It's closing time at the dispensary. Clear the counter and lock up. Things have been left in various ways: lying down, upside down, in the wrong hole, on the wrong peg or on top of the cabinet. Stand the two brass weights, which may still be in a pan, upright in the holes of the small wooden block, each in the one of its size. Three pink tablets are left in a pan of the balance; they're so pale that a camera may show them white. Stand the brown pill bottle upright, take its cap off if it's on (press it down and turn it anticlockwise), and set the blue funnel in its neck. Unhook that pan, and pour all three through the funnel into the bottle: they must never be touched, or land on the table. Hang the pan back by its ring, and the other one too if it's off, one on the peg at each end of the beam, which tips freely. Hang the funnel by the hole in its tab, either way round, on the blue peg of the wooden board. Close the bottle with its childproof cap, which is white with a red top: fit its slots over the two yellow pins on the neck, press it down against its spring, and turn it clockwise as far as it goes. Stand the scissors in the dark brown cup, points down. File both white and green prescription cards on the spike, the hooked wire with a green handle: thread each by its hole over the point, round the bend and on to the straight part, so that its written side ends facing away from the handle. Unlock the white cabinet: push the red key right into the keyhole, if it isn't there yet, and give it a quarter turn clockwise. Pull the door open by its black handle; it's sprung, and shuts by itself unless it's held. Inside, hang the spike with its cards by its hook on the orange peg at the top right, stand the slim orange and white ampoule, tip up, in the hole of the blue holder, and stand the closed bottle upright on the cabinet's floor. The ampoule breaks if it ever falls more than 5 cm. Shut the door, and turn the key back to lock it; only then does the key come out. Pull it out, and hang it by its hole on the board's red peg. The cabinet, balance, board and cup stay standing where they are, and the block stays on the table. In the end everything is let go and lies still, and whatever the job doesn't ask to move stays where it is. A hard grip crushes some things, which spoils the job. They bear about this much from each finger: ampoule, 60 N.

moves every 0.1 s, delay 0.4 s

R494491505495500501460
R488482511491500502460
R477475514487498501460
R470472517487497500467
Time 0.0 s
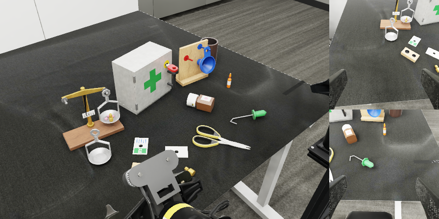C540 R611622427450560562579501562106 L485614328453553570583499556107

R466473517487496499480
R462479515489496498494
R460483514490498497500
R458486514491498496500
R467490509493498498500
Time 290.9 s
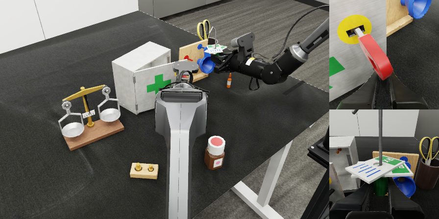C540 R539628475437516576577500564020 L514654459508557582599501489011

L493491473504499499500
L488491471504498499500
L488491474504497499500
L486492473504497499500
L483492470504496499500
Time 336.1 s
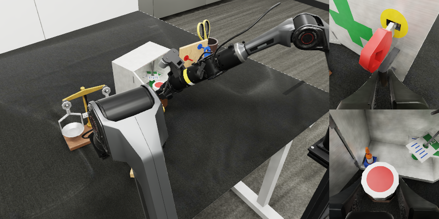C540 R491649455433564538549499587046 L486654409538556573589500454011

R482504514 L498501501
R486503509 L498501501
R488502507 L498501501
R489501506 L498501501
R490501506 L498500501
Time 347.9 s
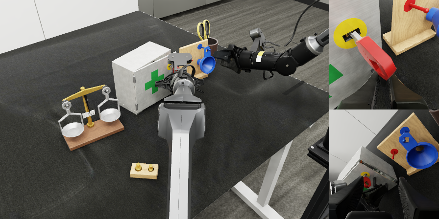C540 R543628473423526559555574539054 L507654475493557582600500509011

L493498506501494502500
L496499504500497501500
L498499502
L498499502
L498499502
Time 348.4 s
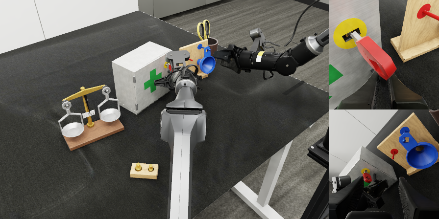C540 R543628473423526559555574539054 L505654477486557581598500517011

L499499502
L498499502
L499499502
L499499502
L499499502
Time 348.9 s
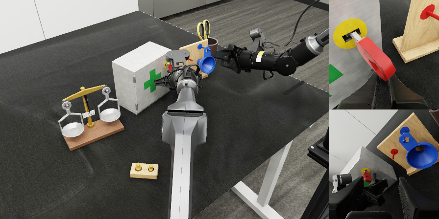C540 R543628473423526559555574539054 L505654477485558580598500519011

L498499502
L499499502501501501520
L499499502501501501520
L498499501501500501512
L497499500
L497499500
L497500499
L498500499
L498500499
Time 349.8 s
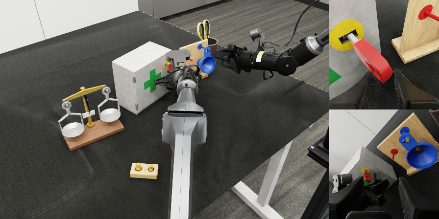C540 R543628473423526559555574539054 L505654478485557581598501518029

hold
hold
hold
hold
hold
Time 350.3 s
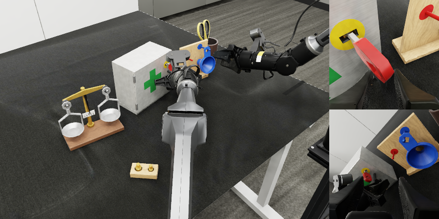C540 R543628473423526559555574539054 L505655478485557580598501518029

hold
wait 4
R501500501500500500488 L503489490501500499500
R501500501500500500488 L506478481502501499500
R501501501500500500494 L506478486503501499500
L509476483503502499500
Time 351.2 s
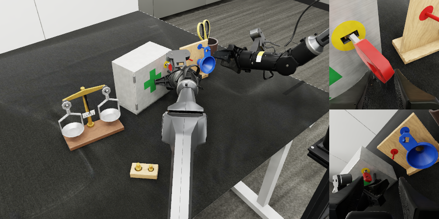C540 R543628473423526559555574539054 L505654478485557581598501518029

L512479475
L505481467499500498500
L497481465499499498500
L493484469498499497500
L490487467497498497500
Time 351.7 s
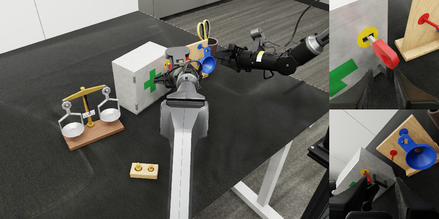C540 R543628474424525559555574539042 L504647469484557580598501519029

L489489465497498497500
L486490463496498497500
L486491462496497496500
L486491462496497497500
L486493462496497497500
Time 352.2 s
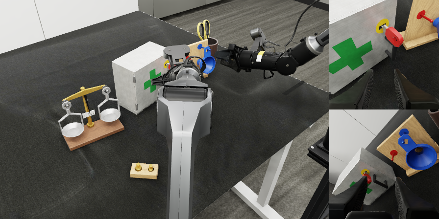C540 R543627474423525559554574539042 L502640456484560578598500521029

R500500500 L486494461496498497500
R500499501 L485495460495498497500
R500499501500501501500 L485496460496498497500
L491498474497499498500
R496500499499501502500 L492499474497499498500
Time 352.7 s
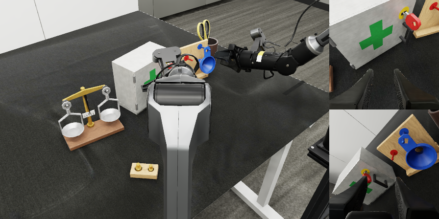C540 R543628474423525559554574539042 L495635438482565574596498526029

R493501498497502504500 L491499470497498498500
R491502497496502505500 L488499462496498497500
R492500498497502505500 L491500474497498498500
R488500497496502507500 L491501473497499498500
R484500495495503509500 L489502468496498498500
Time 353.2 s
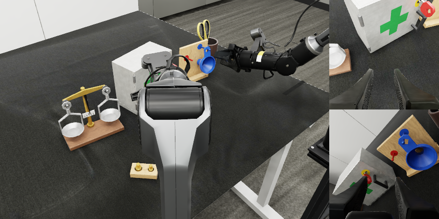C540 R543628474423525559554575538042 L490632424481569570596497529029

R480500493494503511500 L488502461495498498500
R485498497495503509500 L491502472496498498500
R483497497495503509500 L491503472496499499500
R480499495494503511500 L490504467496499499500
R476500493493504512500 L488504460495498498500
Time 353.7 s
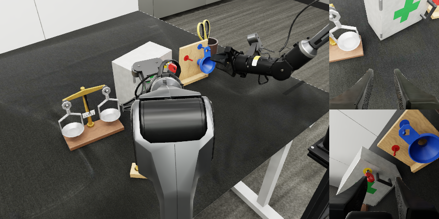C540 R539630472423523560549581532042 L485631412481572567595496532029

R483498496495503510500 L492504472496499498500
R483498496494503510500 L492504472496499498500
R480499494493503511500 L491504467497499498500
R476501492492504512500 L489504460496498498500
R482499495495503509500 L493504472497499498500
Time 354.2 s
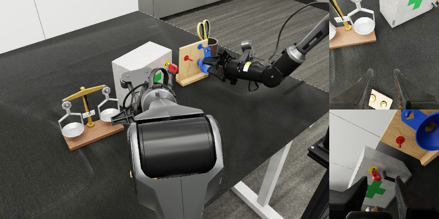C540 R532632469423519561540589523042 L480631398480575563594496535029

R483499495495503510500 L492503472497500498500
R480500494494503511500 L489502469497500499500
R476501492492504512500 L487501462497500499500
R482499494494503509500 L492502474
R482500496494503509500 L489498476499501500500
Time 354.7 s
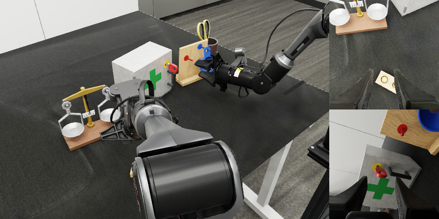C540 R525634467424515563529595513042 L475631384480578560593495537029

R481500497494503509500 L485495476499500501500
R479500496494503510500 L483493475
R481500496495502509500 L487494479500501501500
R487499497497501506500 L494497488
R489498499498501505500 L495497492500501500500
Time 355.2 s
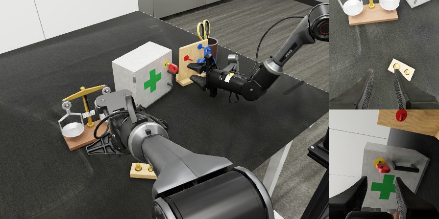C540 R517636465425511565518598504042 L469629371478578558592497539029

R489497500498501504500 L494497493500500500500
R488497500498501504500 L492496493500499500500
R489498500498501504500 L493495495
R490498499498501503500 L494495497501500500500
R491498499498501503500 L494494499
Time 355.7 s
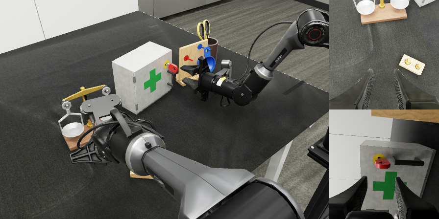C540 R513637464425509566511599499042 L464627365476578558592499539029

R492498499498501503500 L494494499502500501500
R492498499498501503500 L494493499
R493498498 L496494500
R494498498 L498496502
R495497498 L500497503
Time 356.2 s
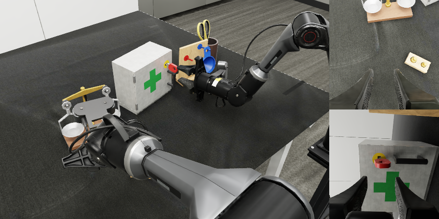C540 R509637465426508567508600497042 L461626362474578558592501540029

R496497498 L500497504
R497497498 L500497504
R497497498 L500497504
R497497498 L500498503
R498498499
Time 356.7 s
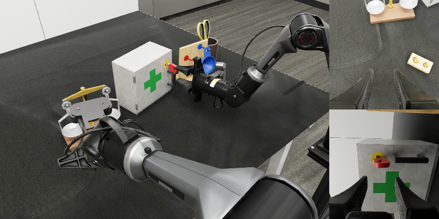C540 R508638465426508567507600496042 L460625361474577558591501540029

hold
hold
hold
hold
hold
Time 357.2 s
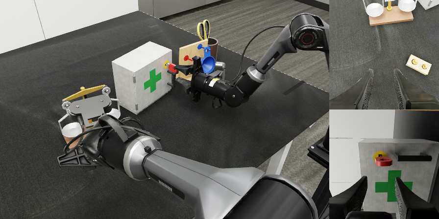C540 R508637465426507567505600496042 L460624362474576559592500540029

hold
hold
hold
R497502505500496499500
R494504510500493498500
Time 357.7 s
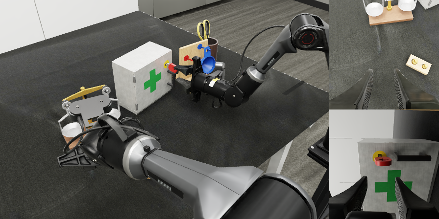C540 R508637465426507567506600495042 L460624362474577559592500540029

R492504513500493498500
R492503513500495499500
R491502511
R491503509
R491503510
R492503510
R496503511
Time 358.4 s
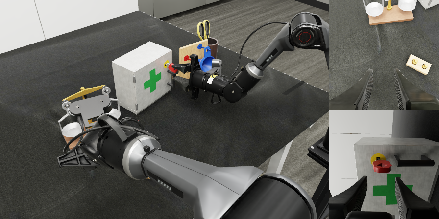C540 R505638468422509562507600496042 L460624362474577559592500540029

R498502511
R501502511
R503502511
R503503508
R503500505501501501500
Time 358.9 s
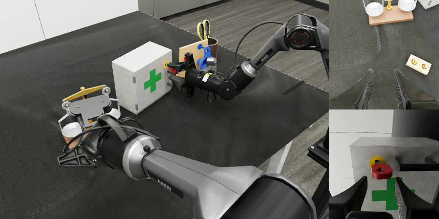C540 R501638471422509561508600495042 L460624362474577559592500540029

R503498505501502502500
R503498505
R503499505
R503498505
R504498506
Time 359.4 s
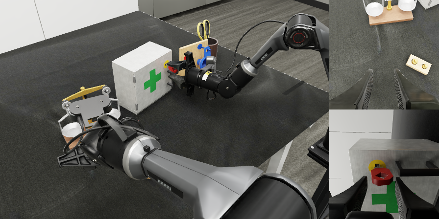C540 R501638472421509561508600495042 L460624362474577559592500540029

R503499505
R502499504
R502499503
R502499503
R502499503
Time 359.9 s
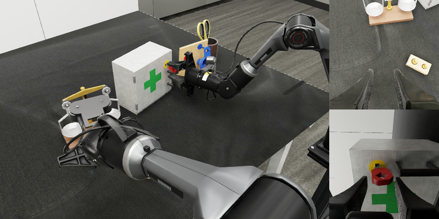C540 R501638472421508561507600496042 L460624362474577559592500540029

R502499503
R502499503
R502499503
R502499502
R502499502
R501499502
R501499502
R501499502
R501499502
R501499502
R501499502
R501499502
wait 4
R501496501
R501492501
R501493501
R501493501
R499498499
R492504487499496499500
R488504481499494499500
R487505480499494499500
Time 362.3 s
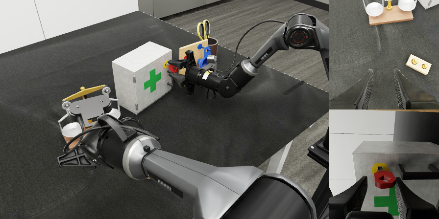C540 R504636477424506565505600496042 L460624362474577559592500540029

R487505480499494499500
R487505480499494498500
R487506480499494498500
R487506480499494498500
R489506482499494498500
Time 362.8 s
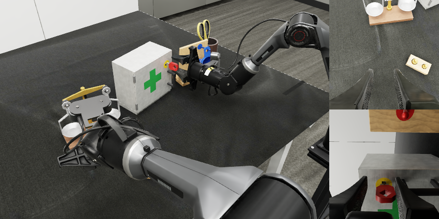C540 R505635479426505567504600497042 L460624362474577559592500540029

R492506487499496498500
R495505492499497499500
R497503496
R499502498
hold
